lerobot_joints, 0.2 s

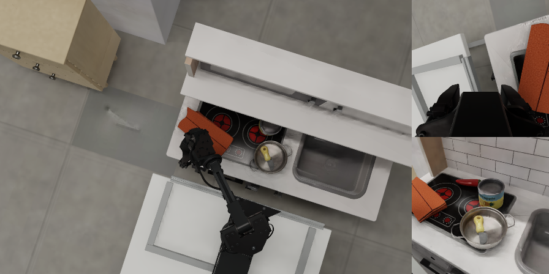R joints 43 2 25 19 72 -38, 158 210 127, -31 11 -94, 90 -27 -33, 56. Camera 137 155 1419, 7 2 -100, 31 -95 0
{"j1.pos": 43.4, "j2.pos": 2.0, "j3.pos": 24.9, "j4.pos": 18.6, "j5.pos": 72.2, "j6.pos": -38.1, "grip.pos": 99}

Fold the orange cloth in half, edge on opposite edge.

{"done": true}
